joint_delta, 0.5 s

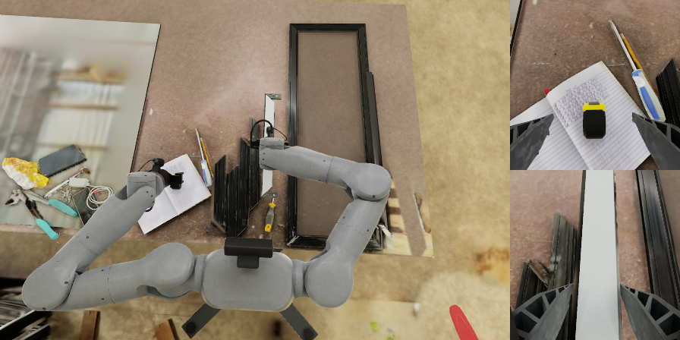R joints 3 -60 -18 -101 144 8 -65, 496 -41 83, 51 1 -86, 2 -100 0, 44. L joints 26 16 -19 -137 -132 43 47, 322 319 135, 45 0 -90, 0 -100 0, 82. Camera 35 -16 1202, 29 2 -96, 6 -100 0

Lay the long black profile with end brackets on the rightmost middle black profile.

R436399483594469468525456 L500500500500500500500501
